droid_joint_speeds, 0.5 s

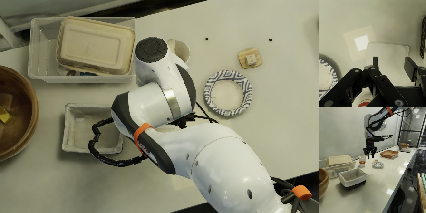R joints 0 14 3 -119 -1 126 27, 544 31 180, -14 1 -99, 40 92 -5, 46. Camera 257 140 1356, 24 -10 -96, -37 -93 0

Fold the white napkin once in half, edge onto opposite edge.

[0.05, 0.31, -0.02, 0.22, -0.09, 0.15, 0.17, 0.53]
